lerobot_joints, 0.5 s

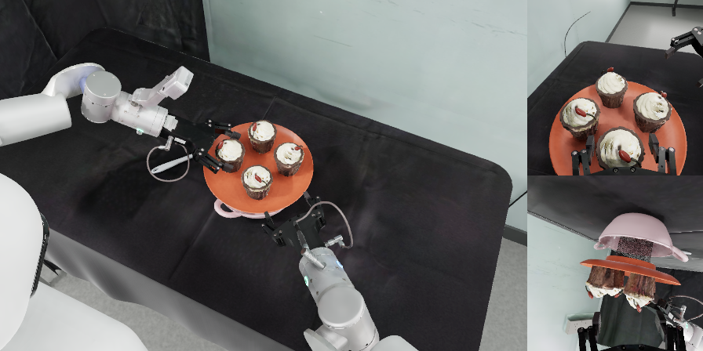R joints 90 73 -124 -125 -122 0 15, 412 -98 191, 64 64 -42, -76 61 -23, 70. L joints -55 48 71 -85 -49 9 -39, 487 69 168, 29 -86 -42, -95 -32 1, 71. Camera 73 -227 871, 47 25 -84, 47 -88 0
{"right_j1.pos": 90.0, "right_j2.pos": 72.8, "right_j3.pos": -124.1, "right_j4.pos": -125.5, "right_j5.pos": -122.5, "right_j6.pos": 0.2, "right_j7.pos": 14.9, "right_grip.pos": 98, "left_j1.pos": -55.5, "left_j2.pos": 48.3, "left_j3.pos": 71.2, "left_j4.pos": -85.3, "left_j5.pos": -49.3, "left_j6.pos": 9.0, "left_j7.pos": -38.6, "left_grip.pos": 99}

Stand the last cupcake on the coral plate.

{"right_j1.pos": 90.0, "right_j2.pos": 72.8, "right_j3.pos": -124.1, "right_j4.pos": -125.5, "right_j5.pos": -122.5, "right_j6.pos": 0.2, "right_j7.pos": 14.9, "right_grip.pos": 100, "left_j1.pos": -57.0, "left_j2.pos": 56.8, "left_j3.pos": 68.9, "left_j4.pos": -91.2, "left_j5.pos": -52.3, "left_j6.pos": 10.6, "left_j7.pos": -42.3, "left_grip.pos": 100}
